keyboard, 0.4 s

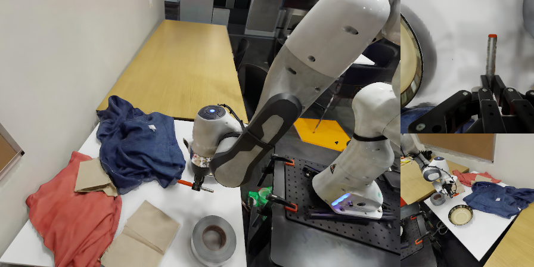R 48 633 395, -1 100 0, -26 0 -96, 11. Camera 734, 6 68 73, 100 -9 0

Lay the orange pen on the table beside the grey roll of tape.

> a3 f39 s8 x11
